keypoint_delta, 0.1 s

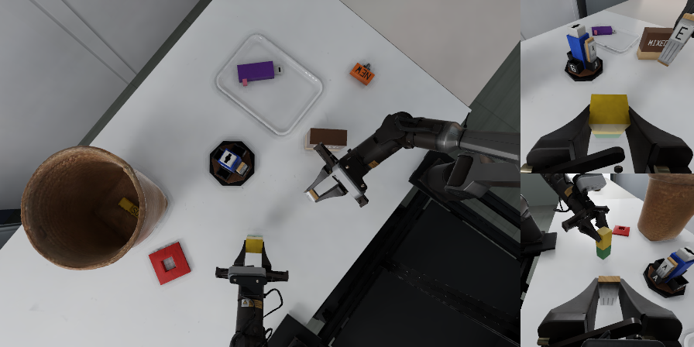R 129 770 14, -68 49 -54, -62 0 79, 26. L -15 822 -115, 4 54 84, 100 1 -6, 40. Camera 938, 0 100 7, 100 0 0

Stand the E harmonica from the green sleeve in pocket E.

R500500500484500520516500480 L477496494433498505512499495
